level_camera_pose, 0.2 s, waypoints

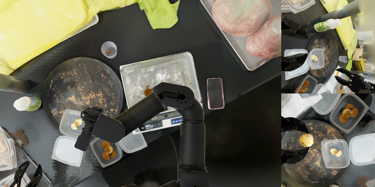R -204 1232 -31, -12 99 7, -91 -14 40, 39. L -457 1180 -248, 22 57 79, 96 0 -27, 43. Camera 1396, 0 100 5, 100 0 0
R449808242488599507409486540039 L386795188522557579596500473043

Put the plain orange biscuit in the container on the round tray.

R434815237485599507405483528032 L386795188522557579596500473044
